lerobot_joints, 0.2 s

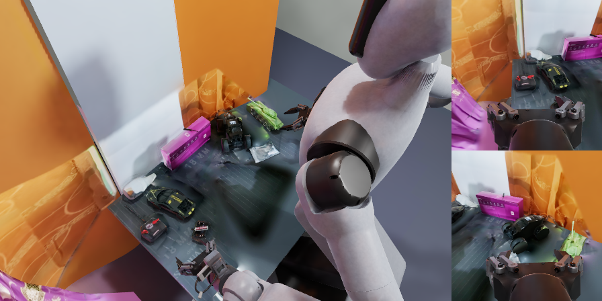R joints -119 52 44 115 32 -5 -12, 297 -334 171, 79 20 -58, 25 -97 0, 90. L joints 117 -59 -47 -115 -26 8 12, 304 327 173, 79 -22 -58, -27 -96 0, 90. Camera -11 598 1203, 33 -52 -79, -84 -54 0
{"right_j1.pos": -119.2, "right_j2.pos": 51.8, "right_j3.pos": 44.0, "right_j4.pos": 114.7, "right_j5.pos": 32.0, "right_j6.pos": -4.8, "right_j7.pos": -12.0, "right_grip.pos": 100, "left_j1.pos": 116.7, "left_j2.pos": -59.1, "left_j3.pos": -46.6, "left_j4.pos": -115.1, "left_j5.pos": -25.7, "left_j6.pos": 8.0, "left_j7.pos": 12.0, "left_grip.pos": 100}

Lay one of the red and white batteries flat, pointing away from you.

{"right_j1.pos": -119.2, "right_j2.pos": 51.8, "right_j3.pos": 44.0, "right_j4.pos": 114.7, "right_j5.pos": 32.0, "right_j6.pos": -4.8, "right_j7.pos": -12.0, "right_grip.pos": 100, "left_j1.pos": 115.5, "left_j2.pos": -58.6, "left_j3.pos": -46.3, "left_j4.pos": -116.8, "left_j5.pos": -27.1, "left_j6.pos": 14.6, "left_j7.pos": 10.7, "left_grip.pos": 100}
